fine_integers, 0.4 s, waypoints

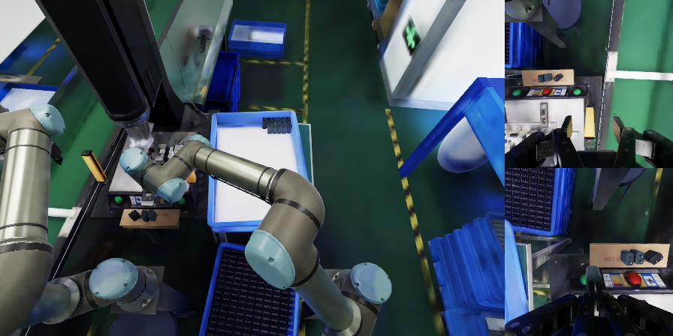R 315 310 133, 12 0 -99, 0 100 0, 4. L 340 643 337, 8 0 -100, 0 100 0, 59. Camera -145 -28 1070, 54 0 -84, 2 -100 1
31486,31007,13348,-3,30193,8,365,33991,64338,33662,-22,30595,30,5912

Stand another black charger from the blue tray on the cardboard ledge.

31166,38458,4286,8,30200,-59,12,33965,64330,33676,-23,30594,40,5978
